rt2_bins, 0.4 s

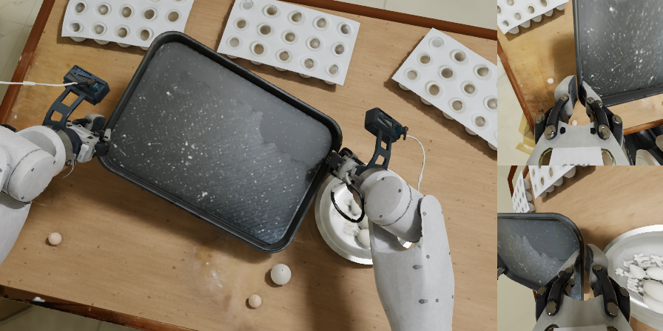R 538 -90 115, 56 43 -71, -9 -82 -57, 7. L 463 327 193, 59 -18 -79, -29 -96 0, 7. Camera 140 -14 1111, 33 7 -94, 22 -97 0

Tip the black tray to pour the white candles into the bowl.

0 119 149 117 116 145 133 255 114 150 102 116 146 135 255
